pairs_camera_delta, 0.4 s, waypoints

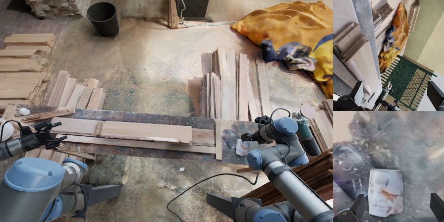R 493 179 937, 0 39 92, 99 16 -6, 88. L -526 98 825, 78 -33 53, 3 -83 -56, 87. Camera 1013, 0 -38 -92

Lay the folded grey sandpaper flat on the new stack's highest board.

R: position x=-24 y=+27 z=-2 rotation rx=+0.0 ry=+0.8 rz=+1.9 grip=+1 | L: position x=+0 y=+0 z=+0 rotation rx=+0.0 ry=+0.0 rz=-0.1 grip=+1
